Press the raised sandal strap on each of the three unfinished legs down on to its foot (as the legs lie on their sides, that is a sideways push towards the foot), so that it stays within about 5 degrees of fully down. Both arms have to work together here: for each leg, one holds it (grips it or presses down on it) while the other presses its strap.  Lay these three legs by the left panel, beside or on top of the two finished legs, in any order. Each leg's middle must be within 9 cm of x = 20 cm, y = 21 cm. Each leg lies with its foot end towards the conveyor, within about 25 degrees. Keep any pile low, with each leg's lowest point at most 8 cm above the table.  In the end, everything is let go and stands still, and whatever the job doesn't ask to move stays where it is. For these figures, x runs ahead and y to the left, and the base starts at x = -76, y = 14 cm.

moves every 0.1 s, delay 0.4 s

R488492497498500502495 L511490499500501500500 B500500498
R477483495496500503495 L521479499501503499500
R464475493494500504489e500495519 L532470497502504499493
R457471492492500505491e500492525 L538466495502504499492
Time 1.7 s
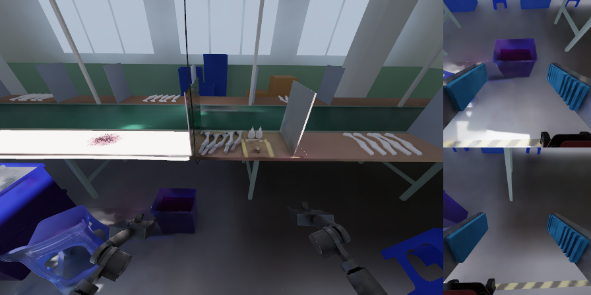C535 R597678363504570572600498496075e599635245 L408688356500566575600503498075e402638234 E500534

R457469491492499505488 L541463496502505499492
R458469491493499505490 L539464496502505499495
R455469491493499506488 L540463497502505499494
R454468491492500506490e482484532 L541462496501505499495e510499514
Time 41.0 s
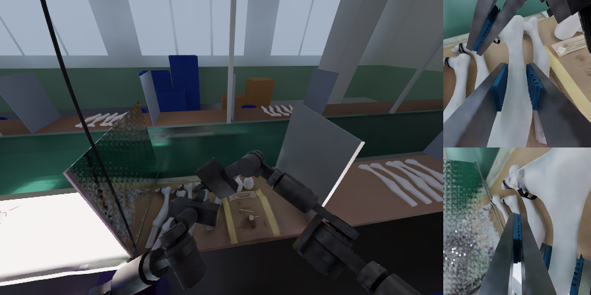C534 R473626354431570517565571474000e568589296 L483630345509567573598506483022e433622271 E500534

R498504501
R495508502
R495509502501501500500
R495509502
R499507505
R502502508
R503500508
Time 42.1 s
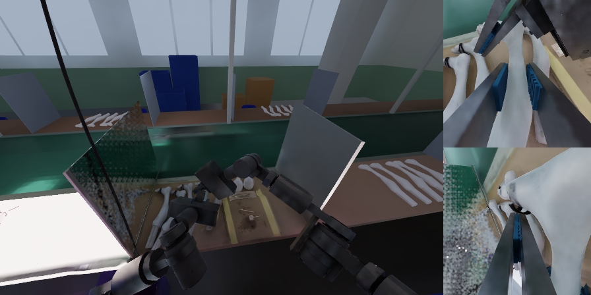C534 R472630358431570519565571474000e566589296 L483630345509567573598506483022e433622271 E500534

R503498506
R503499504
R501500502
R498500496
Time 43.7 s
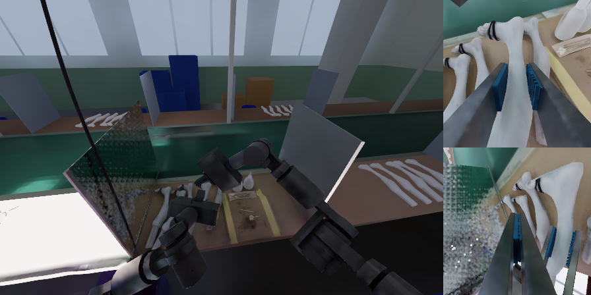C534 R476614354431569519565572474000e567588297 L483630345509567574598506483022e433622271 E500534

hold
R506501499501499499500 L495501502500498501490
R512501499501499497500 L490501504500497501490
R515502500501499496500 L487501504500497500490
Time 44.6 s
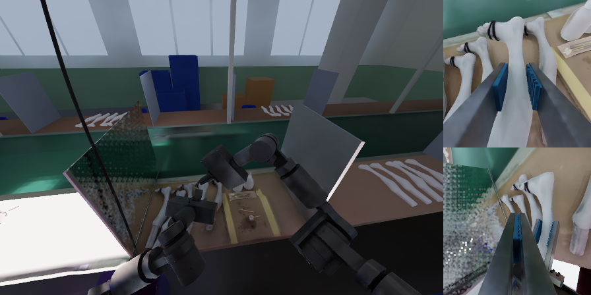C534 R481611353433572518568569476000e567589297 L480630346506567574599506486022e433622271 E500534

R514501499501499497500 L487501505501497501490
R513501499501499497500 L487501504500497501490
R513502499501499496500 L487500504500496500490
R513502499501499496500 L487500504500496500490
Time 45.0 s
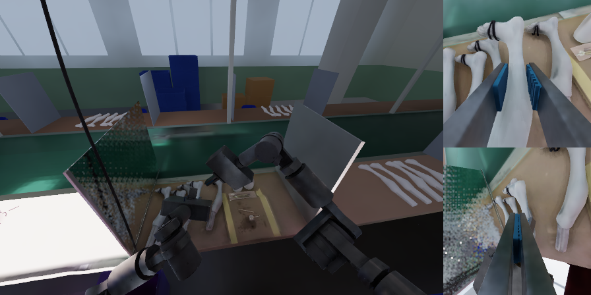C534 R487612352437575519572566478000e571589297 L474630348502567574599506491022e431622271 E500534

R514502500501499496500 L487501504500497500490
R514501500501500496500 L487501505500497500490
R514501499501500497500 L488501505500496500490
R514502499501499497500 L488501504501496500490
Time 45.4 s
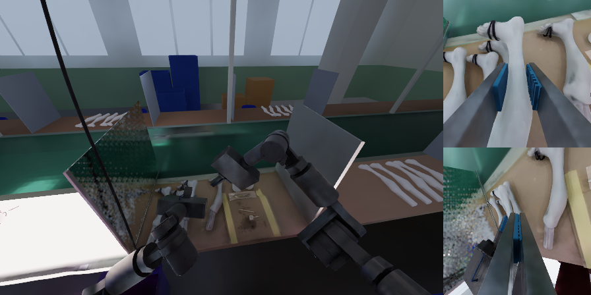C534 R493613352441578519576562480000e573589298 L469631350498567574600507496022e429623272 E500534

R513502499501499496500 L487501504501497501490
R513502499501499496500 L487501504500497501490
R514502499501499497500 L487501504500496500490
R514502499501499497500 L487500504500496500490
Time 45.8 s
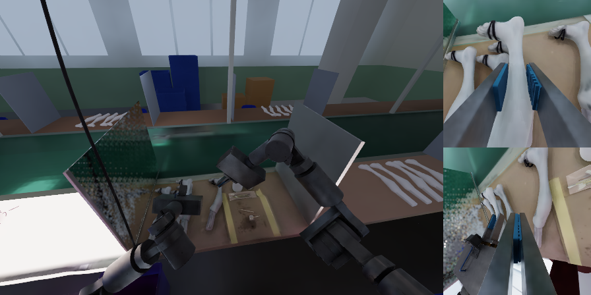C534 R499613352445581520579559481000e575589299 L464631352494567574600507502022e427623272 E500534

R513501499501499496500 L487500504500497500490
R514501499501499496500 L487501505500497500490
R514502500501499496500 L488503504500496500490
R513502499501500496500 L488503504500496500490
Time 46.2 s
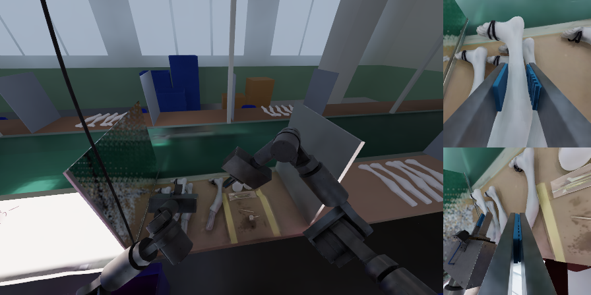C534 R504614351449583521582555483000e578589299 L458632353490566574599507507022e425623272 E500534

R514501499501500497500 L491505503
R514502499501499497500 L495506502
R514502499501499496500 L497507501
R513502499501499496500 L498508500
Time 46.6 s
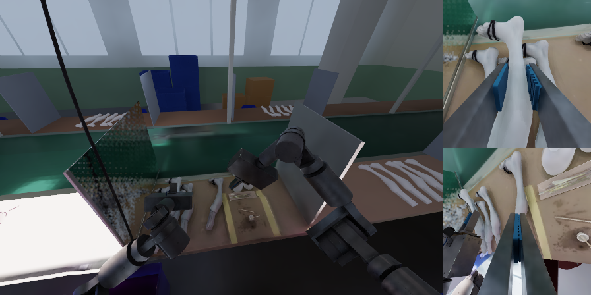C534 R510615350454586521586550485000e580589299 L453632355486567573599507512022e424623273 E500534

R514502499501499496500 L499508500
R514501499501499496500 L500508500
R514501500501499497500 L500505500
R513502500501499497500e500505498
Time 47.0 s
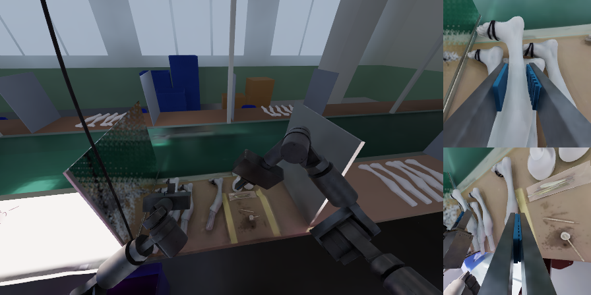C534 R516615350458588522588545487000e583589300 L450634356485566573599507514022e422624272 E500534

R514502499501499496500e498505498 L500501500500499500514
R513502498501499496500 L500501500500499500514
R513502499501500497500 L500500499500500500507
R513502499501500497500 L500500500
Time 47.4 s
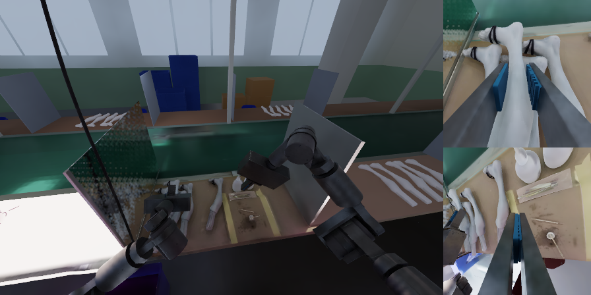C534 R522616350463590523591541489000e585589300 L450636356485566574599507513022e421625271 E500534

R507501500 L500495500
R502500500 L500488500
L500485500
Re493503498 L500487500
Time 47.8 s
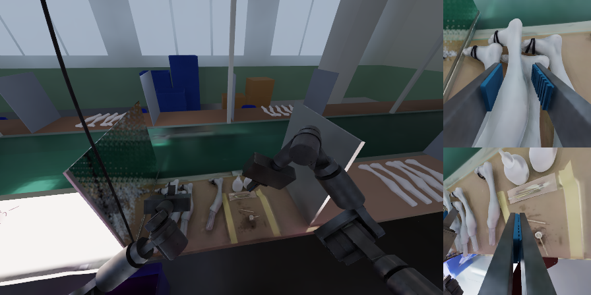C534 R528616349467591524593536490000e585591299 L450637356484566574599507514036e421625271 E500534

Re492504498 L503488500
L506487500500501500500
L506489500
L509495500500502500500
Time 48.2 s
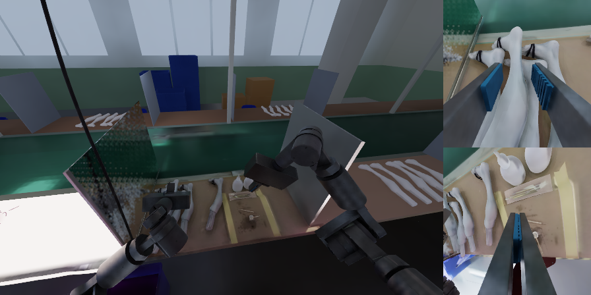C534 R529617349468592524593535490000e586591299 L450633356484566573599508514035e422624273 E500534

L512498500500504500500
L514500500500504499500e499498503
L514500500500503499500
L514500500500504500500
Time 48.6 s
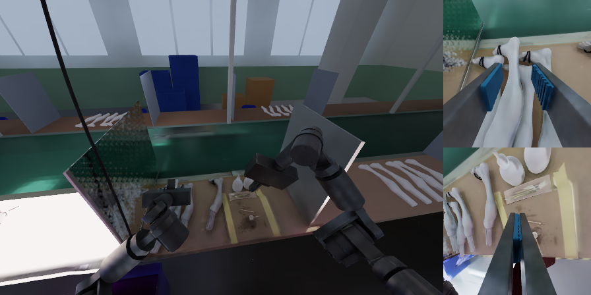C534 R529617349468592524593535491000e585591299 L452628356485566573599508513035e425622275 E500534

L513501500500504500500
L513500499500503499500
L514500499500503499500
L514500500500503499500
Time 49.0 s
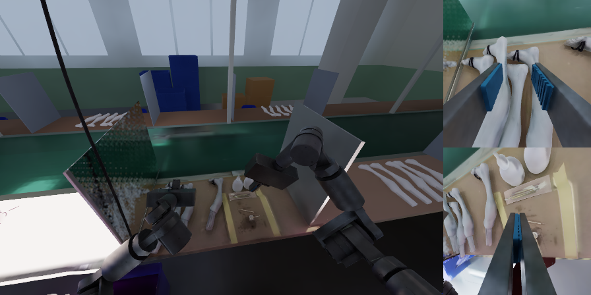C534 R529617349468592524593535491000e585592299 L457628356489567574599507509035e426621276 E500534

L514500500500504500500
L513501500500504500504
L513501500500503499500
L514500499500503499500
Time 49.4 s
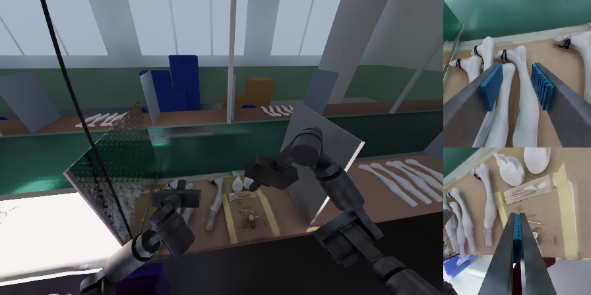C534 R529617349468592524593535491000e584592299 L463629355494567574600506503035e427620276 E500534

L514500499500503499500
Re495502499 L514500500500503500500
Re495502499 L513500500500504500500
L514500499501504499500e499498503
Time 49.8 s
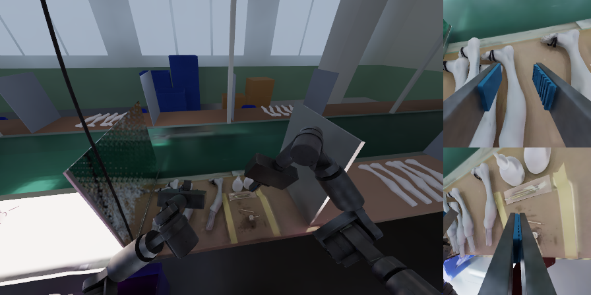C534 R529617349468592524593535491000e584592299 L469629355498567574600505498039e429620276 E500534

L514501500500503499500
L513501500500503500500
L514500500500503500500
L514500499500504499500
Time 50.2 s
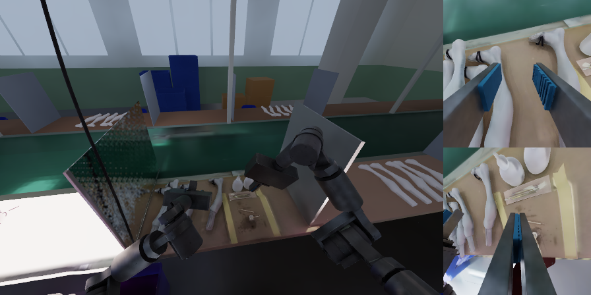C534 R529617349468592524593535491000e583592298 L474629355502567574600505493039e430619276 E500534

L514500499500504499500
L513500500500503500500
L513500500500503500500
L508500500
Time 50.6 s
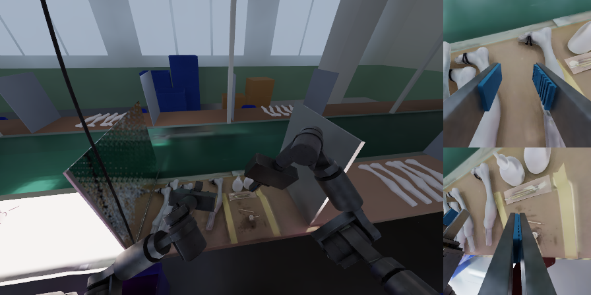C534 R529617349468592524593535491000e583592298 L481630355507567574599504487039e431618277 E500534

L507500500500502499505
L509500500500502499505
L509500499500502500500
L508500499500502500500
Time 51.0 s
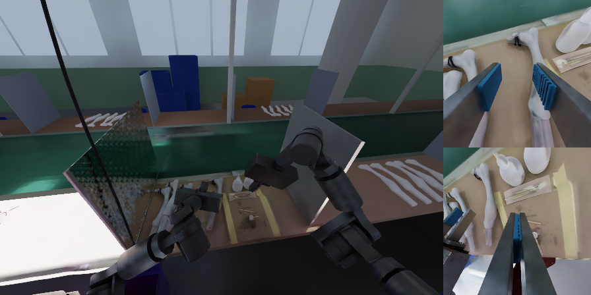C534 R529617349468592524593535490000e583592298 L486630355511568573598503483039e433618277 E500534

L508500500
L507500500500502500500
L506500500e497498504
L506500500500502500500
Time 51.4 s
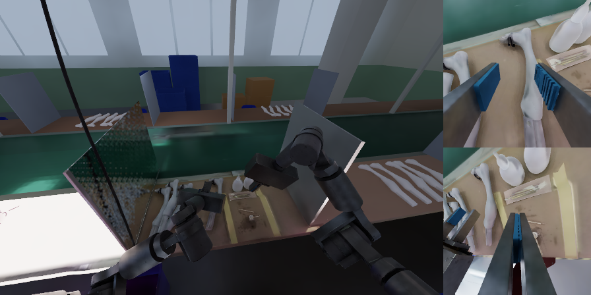C534 R529617349468592524593535491000e583592298 L490630355513568572598502480043e434617277 E500534

L505499500
L504500500
L504500500501501499500
L504499500
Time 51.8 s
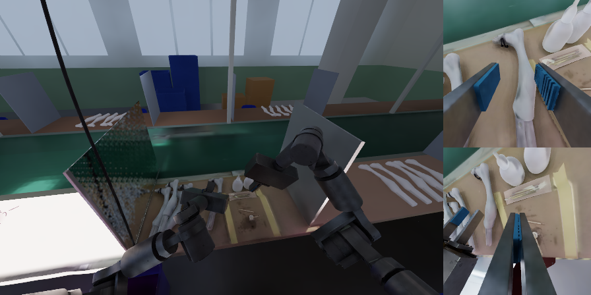C534 R529617349468592524593535491000e583592298 L493630354516568572597502477043e434616278 E500534

L504500500500501500500
L503500500
L503500500
L504500500500501500500
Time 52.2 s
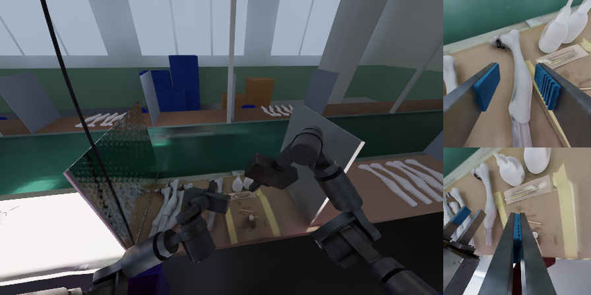C534 R529617349468592524593535491000e583592298 L495630354517567572597502475043e434616279 E500534

L504500500
L504500500
L504499500500501499500
L504499500
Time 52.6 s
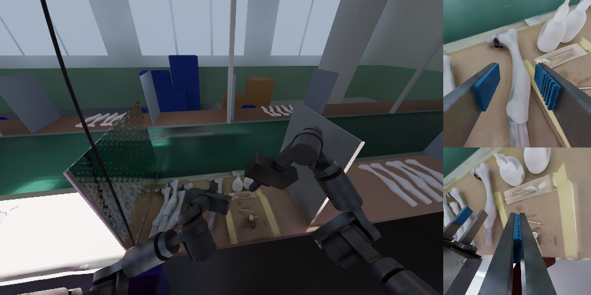C534 R529617349468592524593535491000e583592298 L496631354518567572597502474043e435616279 E500534

L504500500500501500500
hold
hold
hold
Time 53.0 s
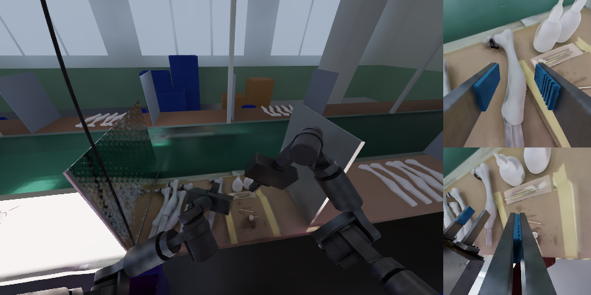C534 R529617349468592524593535491000e583592298 L498631354519567571596501473043e435615279 E500534

hold
L499505503
L499509506
L500510506
L500511506
L500512504
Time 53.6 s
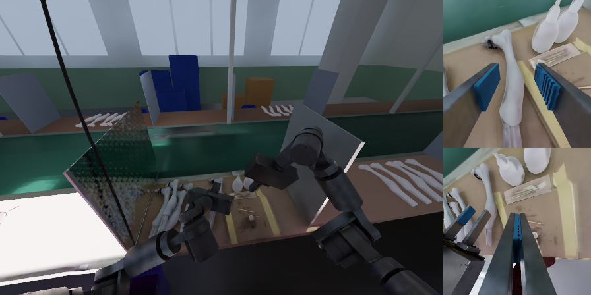C534 R529617349468592524593535491000e583592298 L499631354520567571596501472043e435615279 E500534

L499512503501501500500
L499511501
L499511500
L500511500
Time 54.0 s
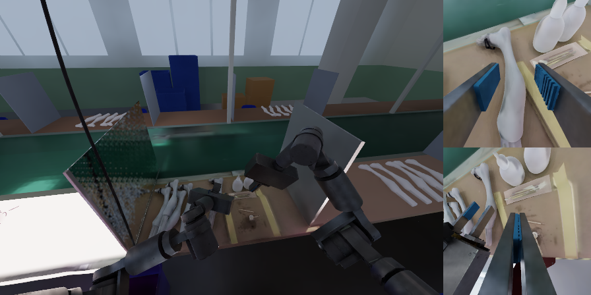C534 R529617349468592524593535491000e583592298 L499635357520567571596501472043e434616279 E500534

L500511500
R494500501500500502500 L500506500
R488500501499501504500 Le504502494
R486500501499501504500 L500501500500499499460e505502494
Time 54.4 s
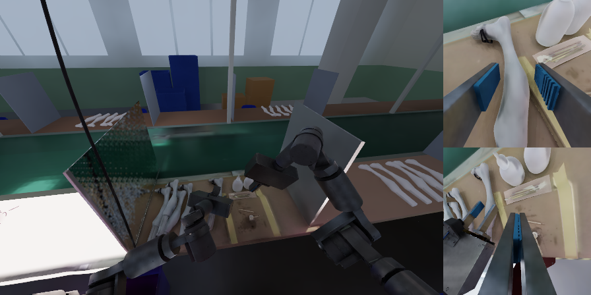C534 R529617349468592524593535491000e583592298 L499640358521567572596501471043e432618277 E500534

R486500501499501504500 L500501500499499499460
R487500501498501504500 L500500500500500500470
R487501501498501504500 L500500500500500500470
R487500501499501505500 L500500500500500500470
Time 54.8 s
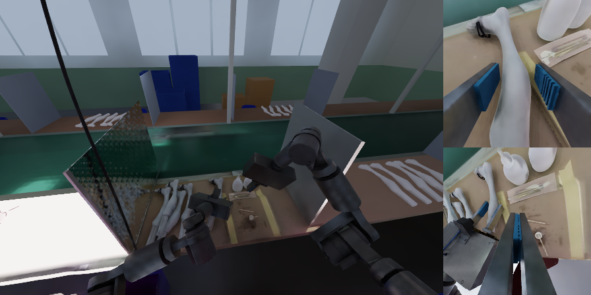C534 R526617349466591524592538490000e582593298 L499642357521567572596502471037e432619276 E500534

R486500501499501505500
R489501501499501503500 L500494500
R491500501499500502500 L500488500
R492500501499500503500 L500486500
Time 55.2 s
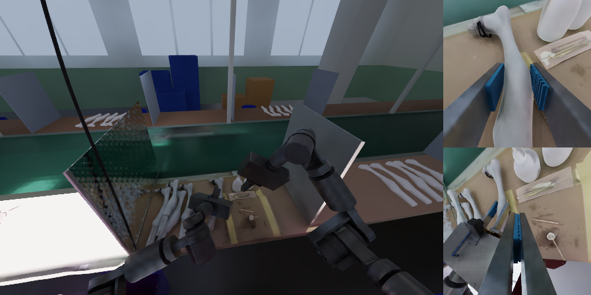C534 R521617350460589522589543487000e580593298 L499642358521567572596501471030e432619275 E500534

R494500500 L500487500
R494500500500501502500e504499501 L499488500
R493500501499501503500e505498501 L499487499
R493500501 L500485498
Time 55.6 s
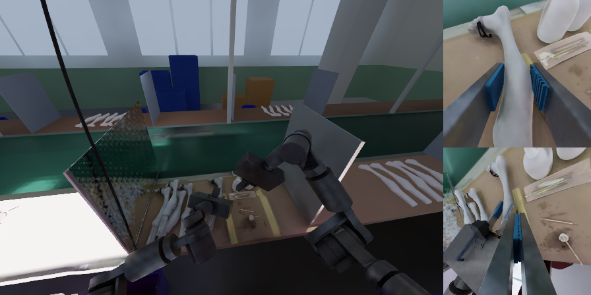C534 R516617350456587521587547486000e579593297 L499640357520567571596501471030e433618276 E500534

R494500501500500502500 L499489498
R491500501499501503500 L497492494500501501490
R488500501499501504500 L496494490
R487500501499501504500 L495497489500501502490
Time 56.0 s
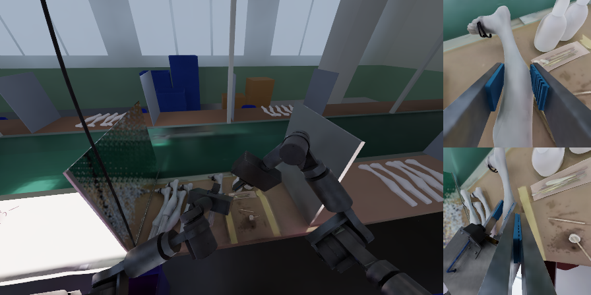C534 R513617351453586521585550485000e579593297 L498634357521567572596501471030e434617277 E500534

R487500501498501504500 L494500489500502502490e494502500
R486500501498501505500 L494500488500502502490
R486500501499501505500e502500500 L494500488
R486501501499501504500e503499501 L495500488499501501490
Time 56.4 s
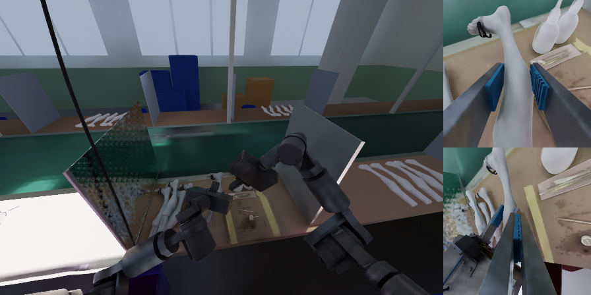C534 R510617351450584521583554484000e578594297 L497630355521567571596501471030e435616278 E500534

R487500501499501504500 L494500489500502502490
R487500501499501504500 L494500489
R486500501499501505500 L494500488500502502490
R486500501498501505500 L494500488
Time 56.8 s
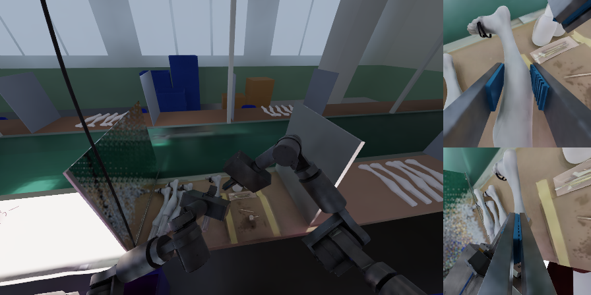C534 R503617351444580519578560481000e577594297 L495630349521568571595504469030e433618277 E500534

R487500501498501504500 L495500488500501502490e503506490
R487500501499501504500 L495500488500502502490e506507487
R486500502499501504500e502499501 L495500488
R486502502499501505500e504499501 L497500494
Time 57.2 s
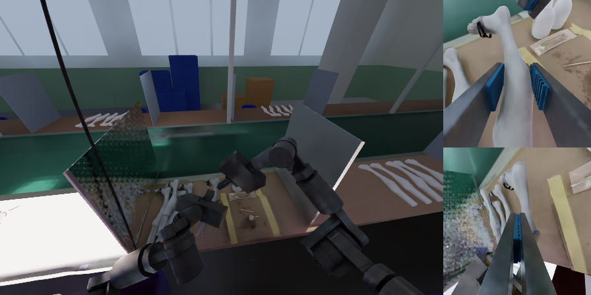C534 R497617352439577519574564479000e576595296 L492629344521568570594506466030e431620275 E500534

R489502502499501505500
R494502501
R494503500499500501500
R492504501499500502500
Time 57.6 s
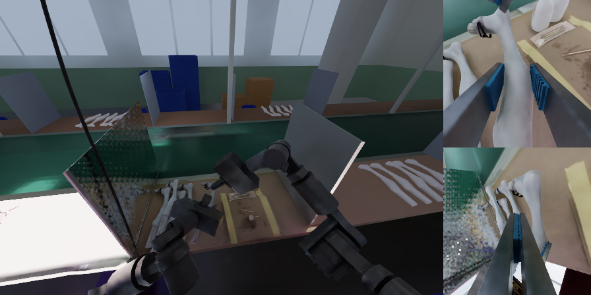C534 R491618353434573518569568476000e575595296 L490630339521569569593508464030e432622271 E500534

R492503501
R494504501
R494504501e503497502
R494504501e504497502
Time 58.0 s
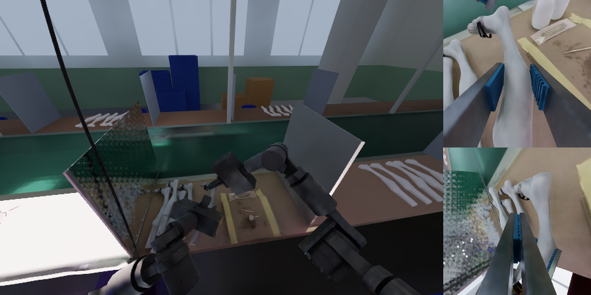C534 R488619354432571518566571475000e575595295 L490630339520569569593508464030e433623270 E500534

R496504500
R497504501
R497504501
R497503500
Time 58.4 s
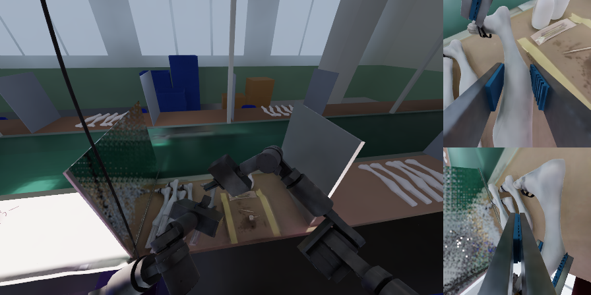C534 R484621353431570517565571475000e574595295 L490630339520569569593508464030e433623270 E500534

R497503500
R497503501
R497503501e504497502
R498501500e506497503
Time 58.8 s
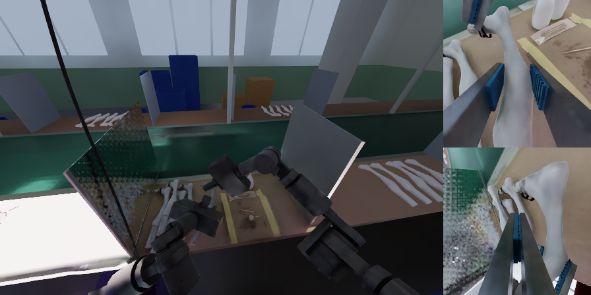C534 R484622354431570518565571474000e574595295 L490630339520569569593508464030e433623270 E500534

R499501501
R499503501
R498503501
R498503500
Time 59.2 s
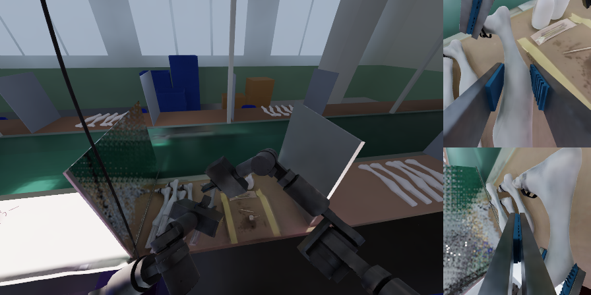C534 R482624354431570517565571475000e573594295 L490630339520569569593508464030e433623270 E500534

R498503500
R497503501
R497503501 Le504501497
Le504501497
